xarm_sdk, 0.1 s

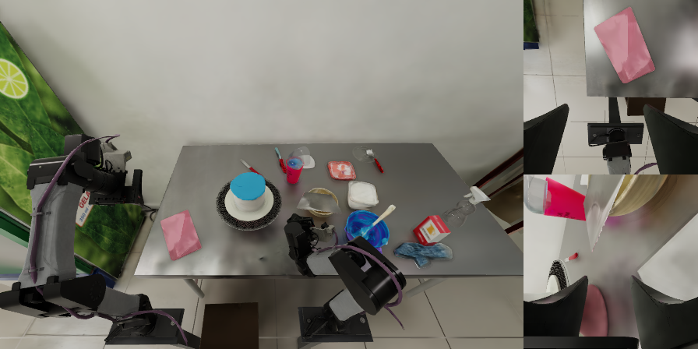R 342 -220 78, 89 -33 -32, -43 -36 -83, 51. L 277 350 318, 48 0 -88, -1 -100 0, 87. Camera -115 -69 869, 67 0 -74, -1 -100 0
right.set_servo_cartesian([342.1, -219.6, 77.6, -111.2, -27.4, -100.0])
right.set_gripper_position(501)
left.set_servo_cartesian([276.6, 350.0, 317.5, 179.9, -28.8, -0.3])
left.set_gripper_position(850)

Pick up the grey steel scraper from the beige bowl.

right.set_servo_cartesian([352.7, -219.6, 85.5, -103.9, -17.8, -110.4])
right.set_gripper_position(493)
left.set_servo_cartesian([276.6, 350.0, 317.6, 179.9, -28.8, -0.3])
